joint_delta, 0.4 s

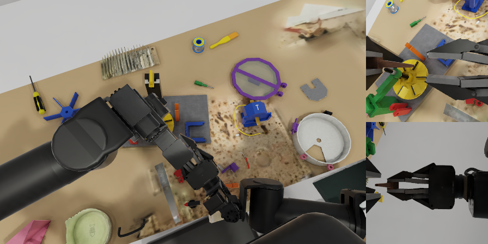R joints 6 -34 55 -115 13 -6 -48, 338 -21 212, 93 28 24, 21 -93 30, 22. L joints -82 39 -91 -121 -28 13 -74, 423 7 238, 35 -20 -91, -26 91 -31, 16. Camera 167 39 822, 33 -14 -93, -38 -92 0

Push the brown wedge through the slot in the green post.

R472523499540490474504499 L501500501498502501498484
